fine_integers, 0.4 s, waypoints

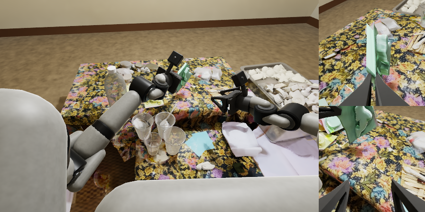R 522 -199 203, 75 53 -38, 58 -81 2, 56. L 614 -39 232, 74 -56 -38, -65 -75 -15, 4. Base. Camera 64 57 631, 69 -3 -72, -3 -100 1
52217,-19898,20286,-22539,-7387,-15118,5595,61358,-3855,23200,22058,-9551,15700,439,0,0,0

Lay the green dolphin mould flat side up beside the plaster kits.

51029,-23357,20329,-23980,-7179,-13565,6648,62707,-4408,22460,22570,-12657,16762,0,0,0,9
